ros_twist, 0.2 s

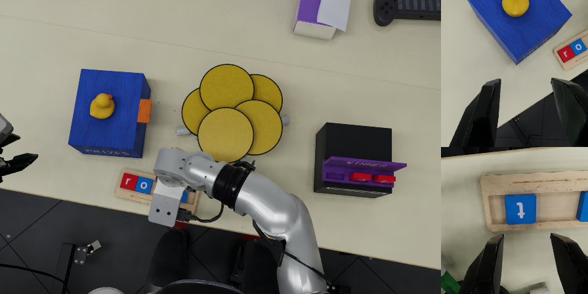R 235 103 53, -5 4 -100, 10 99 3, 41. L 234 351 211, 46 -29 -84, -55 -83 -1, 44. Camera 134 -1 846, 24 4 -97, 16 -99 0

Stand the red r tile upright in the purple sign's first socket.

right_twist: {linear: {x: 0.079, y: 0.046, z: 0.103}, angular: {x: 0.36, y: 0.26, z: -0.54}}
right_gripper: {position: 0.041}
left_twist: {linear: {x: 0.000, y: 0.000, z: 0.000}, angular: {x: 0.00, y: 0.00, z: 0.00}}
left_gripper: {position: 0.044}
